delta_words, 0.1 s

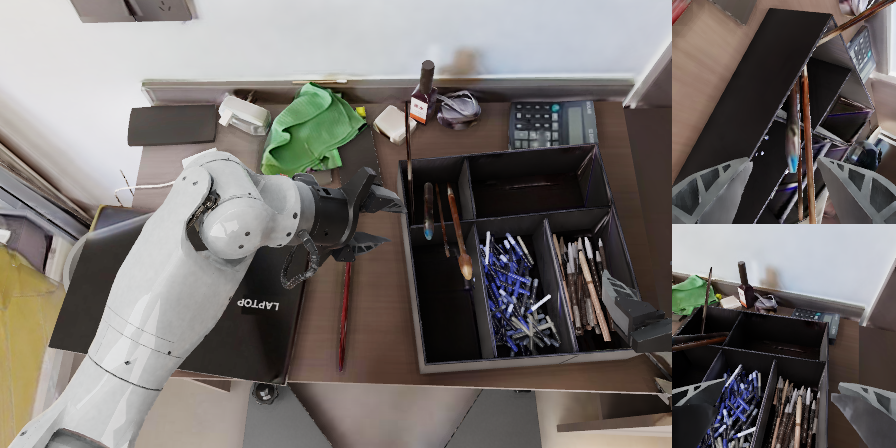R 300 607 174, -21 59 78, 97 1 25, 79. L 24 698 275, 71 68 16, 51 -66 55, 45. Camera 843, -7 93 37, 100 7 0

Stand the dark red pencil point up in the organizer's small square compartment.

L left 7 down 9 near 12 tipaway 5 cw 3 tipleft 7 close 12
